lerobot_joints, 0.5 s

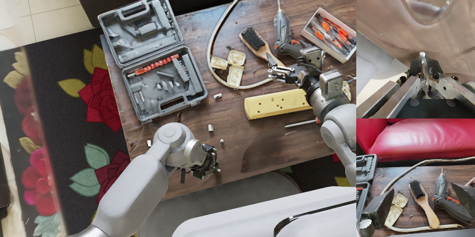R joints -90 69 25 115 19 -27 8, 419 -216 194, 80 11 -59, 14 -99 0, 88. L joints 58 -64 24 -93 -134 -5 -70, 161 3 15, -24 -34 -91, 82 -57 -1, 7. Camera 150 118 1274, 14 -3 -99, -22 -98 0
{"right_j1.pos": -90.3, "right_j2.pos": 69.4, "right_j3.pos": 25.1, "right_j4.pos": 114.6, "right_j5.pos": 19.5, "right_j6.pos": -27.0, "right_j7.pos": 7.6, "right_grip.pos": 100, "left_j1.pos": 57.7, "left_j2.pos": -63.8, "left_j3.pos": 23.7, "left_j4.pos": -92.6, "left_j5.pos": -133.8, "left_j6.pos": -4.8, "left_j7.pos": -69.7, "left_grip.pos": 8}

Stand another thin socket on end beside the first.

{"right_j1.pos": -90.3, "right_j2.pos": 69.4, "right_j3.pos": 25.1, "right_j4.pos": 114.6, "right_j5.pos": 19.5, "right_j6.pos": -27.0, "right_j7.pos": 7.6, "right_grip.pos": 100, "left_j1.pos": 57.7, "left_j2.pos": -57.2, "left_j3.pos": 29.8, "left_j4.pos": -107.2, "left_j5.pos": -124.7, "left_j6.pos": -5.9, "left_j7.pos": -67.9, "left_grip.pos": 0}
